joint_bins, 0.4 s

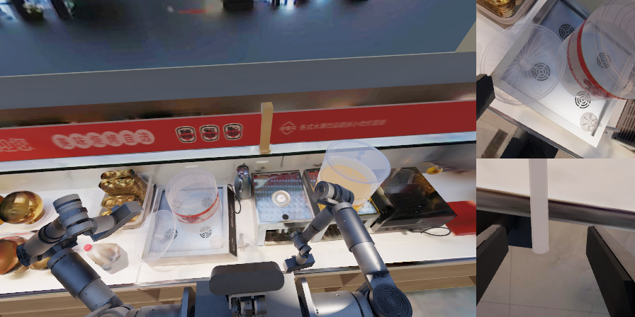R joints -5 90 -60 -99 68 33 106, 267 -298 58, 0 0 -100, 15 -99 0, 42. L joints -23 42 -36 -114 86 -119 81, 361 432 614, 57 3 -82, 48 -82 30, 80. Camera -79 12 1380, 69 -2 -73, -6 -100 -3

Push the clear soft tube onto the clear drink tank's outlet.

113 131 127 145 124 127 127 96 128 128 128 128 128 128 128 255
